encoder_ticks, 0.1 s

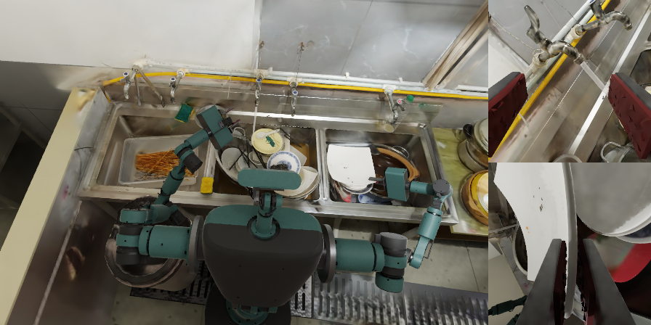R joints 143 -58 104 76 77 -98 -145, 408 -519 257, 38 73 -57, -45 -39 -80, 6. L joints -133 -95 131 -129 -1 69 29, 539 124 504, 76 -62 -20, -60 -53 -60, 49. Camera -175 50 1464, 46 2 -89, 7 -100 2
3670,1383,3226,2908,2919,938,401,6,532,962,3539,583,2035,2836,2379,49

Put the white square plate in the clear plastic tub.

3682,1352,3186,3023,2928,934,490,0,571,1125,3519,523,1879,2751,2539,43
